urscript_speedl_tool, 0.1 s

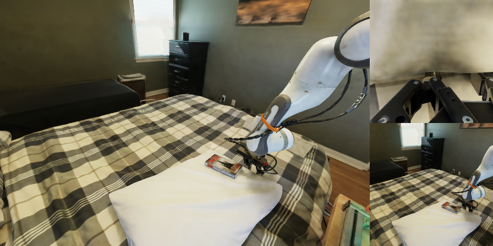R 407 625 538, 9 99 -10, -56 13 82, 44. Camera 710, 3 52 86, 100 -5 0

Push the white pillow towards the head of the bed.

speedl(in_tool([0.104, -0.022, 0.000, 0.04, 0.00, 0.08]), a=5)
rq_move(128)
